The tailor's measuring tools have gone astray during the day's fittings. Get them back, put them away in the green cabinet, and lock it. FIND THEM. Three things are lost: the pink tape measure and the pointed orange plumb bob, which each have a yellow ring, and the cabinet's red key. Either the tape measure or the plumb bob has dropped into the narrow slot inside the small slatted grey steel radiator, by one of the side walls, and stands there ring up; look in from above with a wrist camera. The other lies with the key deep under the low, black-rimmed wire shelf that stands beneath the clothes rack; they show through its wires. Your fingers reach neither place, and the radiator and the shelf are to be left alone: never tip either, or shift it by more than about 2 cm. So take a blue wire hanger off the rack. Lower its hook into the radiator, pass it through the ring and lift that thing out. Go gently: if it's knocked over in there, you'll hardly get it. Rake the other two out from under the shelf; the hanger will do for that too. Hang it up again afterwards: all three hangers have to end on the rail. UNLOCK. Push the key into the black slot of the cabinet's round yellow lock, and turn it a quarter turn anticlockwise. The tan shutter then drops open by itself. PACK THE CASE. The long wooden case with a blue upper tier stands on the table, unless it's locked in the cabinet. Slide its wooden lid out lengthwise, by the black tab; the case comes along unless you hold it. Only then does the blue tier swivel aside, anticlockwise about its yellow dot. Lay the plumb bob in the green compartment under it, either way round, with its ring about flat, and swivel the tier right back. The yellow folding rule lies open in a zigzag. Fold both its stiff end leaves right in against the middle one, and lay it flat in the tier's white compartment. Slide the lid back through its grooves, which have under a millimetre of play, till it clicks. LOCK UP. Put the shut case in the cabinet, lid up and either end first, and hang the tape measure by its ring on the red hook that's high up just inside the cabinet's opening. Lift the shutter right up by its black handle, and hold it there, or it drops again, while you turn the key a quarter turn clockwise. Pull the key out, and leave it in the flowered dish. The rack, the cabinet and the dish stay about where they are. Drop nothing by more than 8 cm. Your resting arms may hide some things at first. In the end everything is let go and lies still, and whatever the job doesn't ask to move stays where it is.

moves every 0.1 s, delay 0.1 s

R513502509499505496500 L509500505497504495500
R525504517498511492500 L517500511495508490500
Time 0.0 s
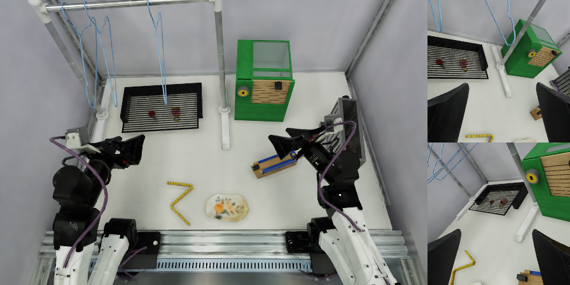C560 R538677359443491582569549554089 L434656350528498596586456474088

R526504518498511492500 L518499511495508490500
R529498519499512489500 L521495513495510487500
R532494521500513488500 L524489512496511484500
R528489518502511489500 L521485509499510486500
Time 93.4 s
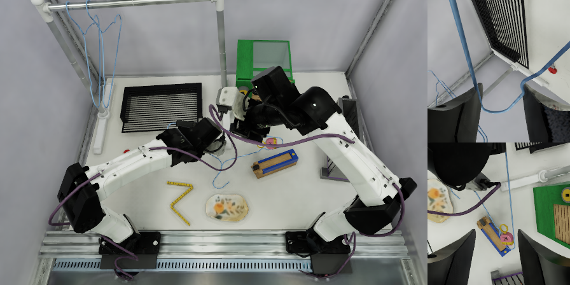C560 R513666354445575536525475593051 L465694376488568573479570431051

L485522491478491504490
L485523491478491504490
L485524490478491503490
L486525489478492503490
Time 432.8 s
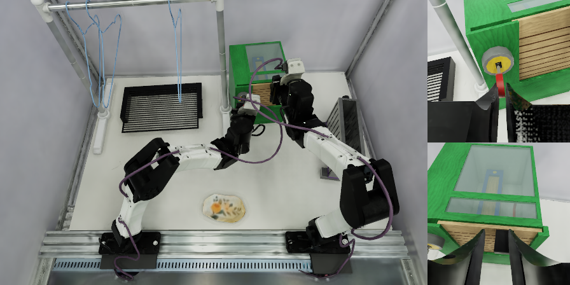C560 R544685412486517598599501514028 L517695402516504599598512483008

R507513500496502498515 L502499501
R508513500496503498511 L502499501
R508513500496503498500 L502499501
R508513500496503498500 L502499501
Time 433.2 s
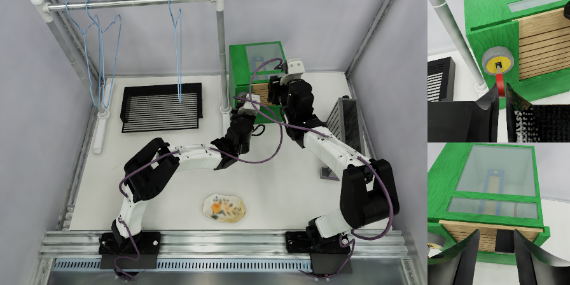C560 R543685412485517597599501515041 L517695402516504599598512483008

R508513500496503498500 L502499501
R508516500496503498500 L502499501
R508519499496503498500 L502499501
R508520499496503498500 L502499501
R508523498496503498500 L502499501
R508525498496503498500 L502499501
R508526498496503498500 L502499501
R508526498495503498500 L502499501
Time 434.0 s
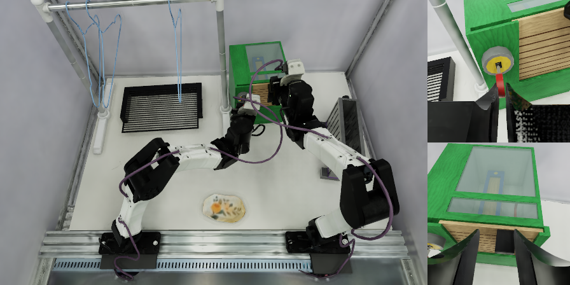C560 R543685412485515598599501515041 L517695402516504599598512483008

R508526498494503497500 L502499501
R508527498493503497500 L502499501
R508527498493503497500 L502499501
R508527498493503497460 L502499501
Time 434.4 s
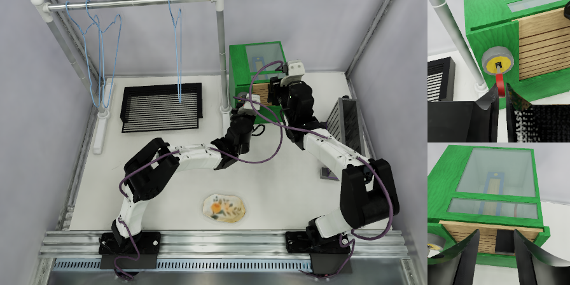C560 R543685412485514598599501515041 L517695402516504599598512483009

R508526498493503497460 L502499501
R503526497493501498472 L502499501
R500500500500500500500 L502499501
L502499501
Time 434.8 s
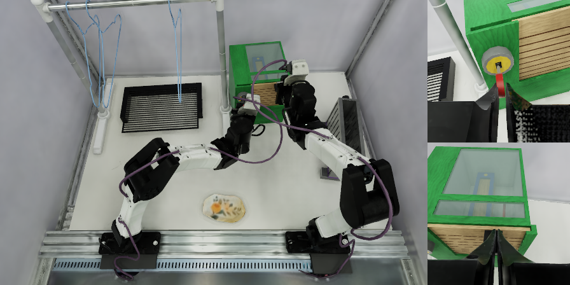C560 R547685413490514599599501510000 L517695402516504599598512483009

L502499501
L502499501
R498500498500500500520 L502499501
R497500496500500500520 L502499501
R497500494500500500538 L502498501
R499499493500500500522 L502498501
R496499492500499500535 L502499501
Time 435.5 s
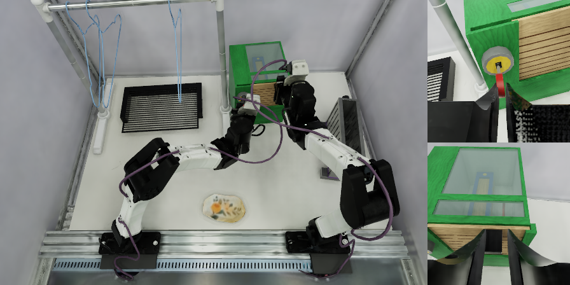C560 R548685413492514599600501508032 L517695402516504599598512483009

R491498491500497500522 L502499501
R488501492501496500515 L502499501
R485504494501494500500 L502499501
R484507494501493500500 L502499501
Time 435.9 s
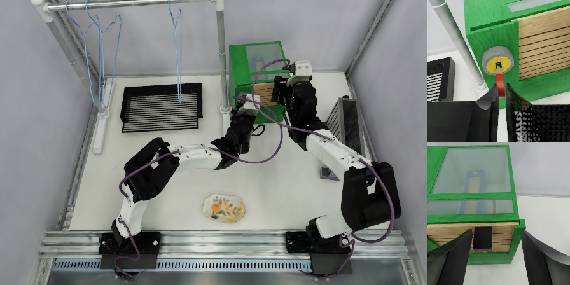C560 R551685412497515599600502503060 L517695402516504599598512483009

R483509494501493499500 L502499501
R483509494500493499500 L502499501
R483512495499493498500 L502499501
R483515495499493498500 L502499501
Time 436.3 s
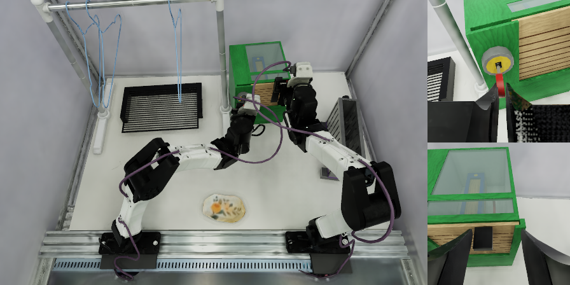C560 R551685412497513599600503503060 L517695402516504599598512483009

R483515495499493498500 L502498501
R483515495498493498500 L502498501
R484511497499493498500 L502499501
R486469506512494502500 L502498501
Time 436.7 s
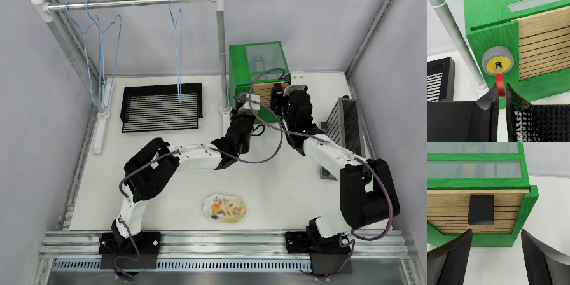C560 R550701407496530595600499504060 L517695402516504599598512483009

R484438514523494505500 L502499501
R484430516526495506500 L502499501
R485430517526495506500 L502499501
R488431517525497506500 L502498501
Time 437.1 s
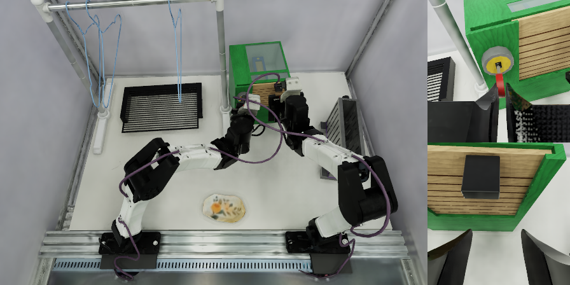C560 R549707405494537593600497507060 L517695402516504599598512483009

R492434518524498506500 L502499501
R495443516522500506500 L502499501
R497458513518500505500 L502498501
R498473509513501504500 L502498501
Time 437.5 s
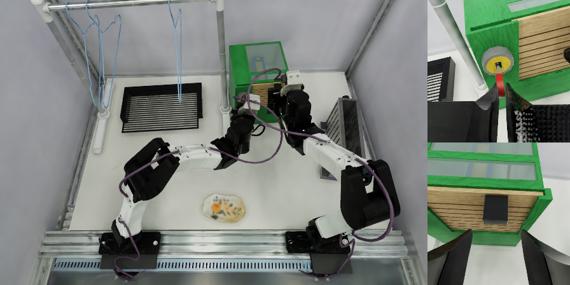C560 R547697408491527596600498510060 L517695402516504599598512483009

R499481507510501503500 L502499501
R499486505507501503500 L502498501
R500490504505501502500 L502498501
R500495503503501501500 L501498501
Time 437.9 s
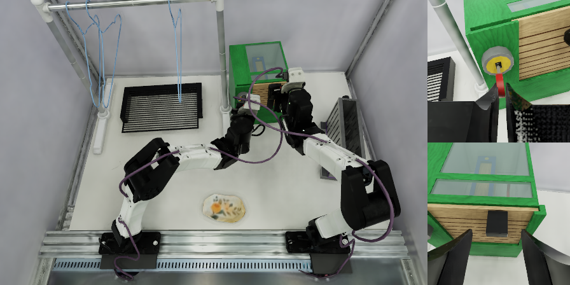C560 R546691410490517598600500510060 L517695402516505599598512483009

R500499502 L501499501
R500502501 L502499501
R501504500 L502498501
R501506500 L502499501
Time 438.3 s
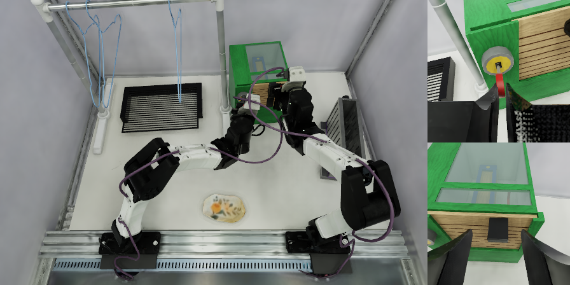C560 R546688410490514599600501510060 L517695402516505599598512483009

R501506500 L502499501
R501506500 L502498501
R501506500 L502498501
R501506500 L502499501
R501506500 L501498501
R501504500 L502498501
R501503499 L502499501
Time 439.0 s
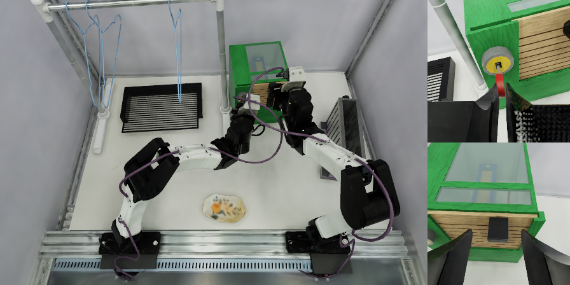C560 R546689410490514598600501510060 L517695402516505599598512483009

R501503499 L502498501
R501503499 L502498501
R501502499 L501498501
R501502499 L502499501
R501502499 L502498501
L502498501
L502499501
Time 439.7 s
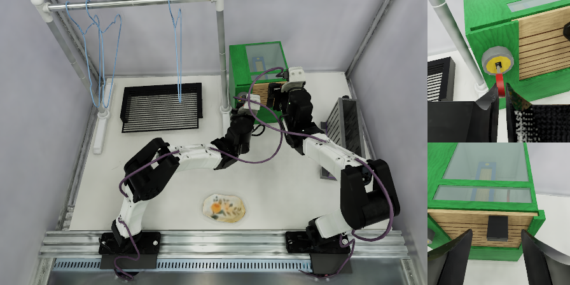C560 R546690410491515598600500510060 L517695402516505599598512483009

L502498501
L501498501
R500500500500500500460 L502499501
R500500500500500500460 L502498501
R500500500500500500460 L502499500
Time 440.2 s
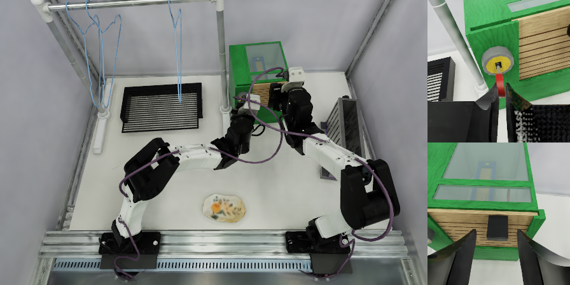C560 R546690410491515598600500510049 L517695402516505599598512483009

R500500500500500500476 L502498500
R500500500500500500477 L501498501
R500500500500500500477 L502499501
L502498501
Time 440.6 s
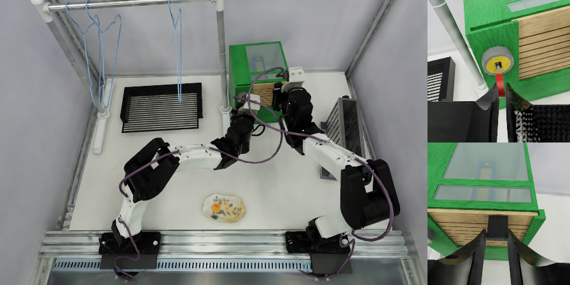C560 R546690410491515598600500510024 L517695402516505599598512483009

L502498501
L502498501
L502498501
L501498501
L501498501
L502498501
L502499500
L502498501
L502498501
L501498501
L501498501
L501499501
R500500501 L502498503
R500500502500501500490 L502498505500500496492
R500500502 L502498507500500496492
R500500503500503500490 L502497510501499495492
R500500504500503500490 L502497512501499494492
R500500505500504500490 L502496514501499493492
R500500506500504500490 L502496516501499492492
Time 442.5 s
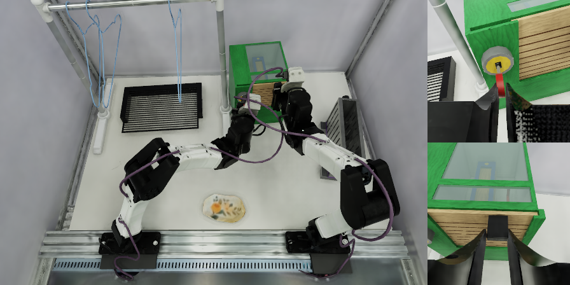C560 R546690410491515598600500509024 L517695402515505599598513484009

R500500506500504501490 L502496518501499491492
R500499506500504501490 L502496520502499490492
R500499507500504501490 L502495521502499489492
R499500507500504501490 L501495522502500488492
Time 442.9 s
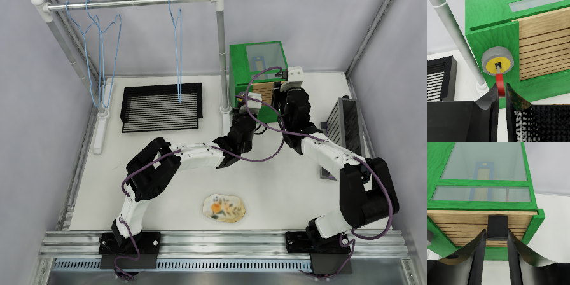C560 R546690411494515599600500506024 L518695403513505599598513486009

R499499507500504501490 L501495522502500488492
R499499507500504501490 L501495522502501488492
R499499507500504501490 L501494523502500487492
R499499506500504501490 L502494521502501487492
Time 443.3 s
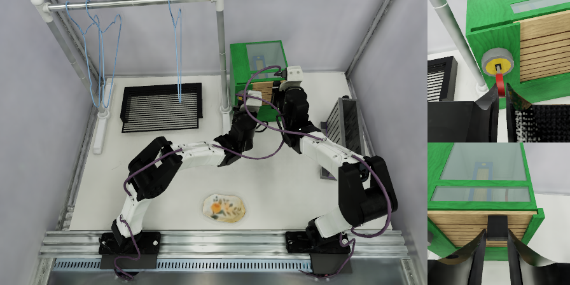C560 R546690412496515599600500504024 L518695405511505599599512488009

R500500505 L501494520503501487492
R500500504 L502494518503502488492
R500500503 L502494518503502488492
R500500503 L502494518503502488492
